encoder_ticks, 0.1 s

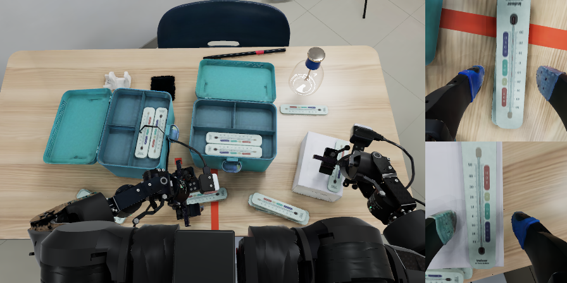R joints -9 59 -15 93 66 -28 -47, 243 -321 94, 31 -12 -94, -31 -95 1, 54. L joints -20 -34 70 86 -20 -22 35, 183 42 23, 8 -41 -91, -98 -17 -1, 54. Camera -6 0 888, 37 0 -93, 0 -100 -1
1951,2717,1876,3101,2799,1730,1518,54,1817,1657,2843,3026,1820,1794,2451,54

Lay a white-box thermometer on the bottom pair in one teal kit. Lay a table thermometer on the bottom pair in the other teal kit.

1952,2713,1877,3101,2797,1730,1527,18,1821,1659,2842,3027,1819,1798,2448,18
